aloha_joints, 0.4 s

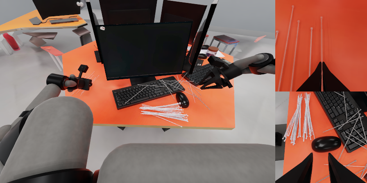R joints -75 81 -81 -100 43 -6 -62, 426 -237 144, 7 67 -74, 100 -10 1, 26. L joints -1 55 10 -110 42 50 -18, 576 376 16, 69 -18 -70, -27 -96 -1, 1. Torso joints 487. Base. Camera 64 61 476, 70 1 -72, 1 -100 -1
[-0.016, 0.959, 0.176, -1.924, 0.732, 0.872, -0.319, 0.01, -1.317, 1.416, -1.418, -1.753, 0.747, -0.113, -1.079, 0.29, 0.487, 0.000, 0.000, 0.000]

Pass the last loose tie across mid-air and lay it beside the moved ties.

[-0.016, 0.958, 0.172, -1.921, 0.728, 0.865, -0.322, 0.15, -1.317, 1.416, -1.418, -1.753, 0.747, -0.113, -1.079, 0.30, 0.487, 0.000, 0.000, 0.000]
